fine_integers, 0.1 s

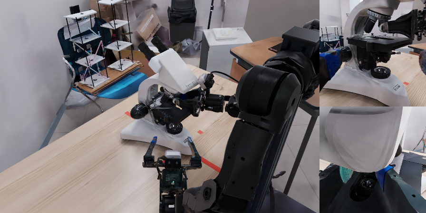R 328 3 214, 92 39 -10, 38 -92 -4, 29. L 235 144 187, 61 -71 36, -76 -65 1, 93. Camera -135 617 768, 53 -59 -61, -75 -66 0
32814,255,21437,-20959,-3743,-18885,2859,23473,14414,18717,13353,-6080,19388,9299

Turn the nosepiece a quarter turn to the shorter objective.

32608,604,21460,-20836,-3657,-18784,2744,23478,14407,18697,13365,-6085,19380,9440
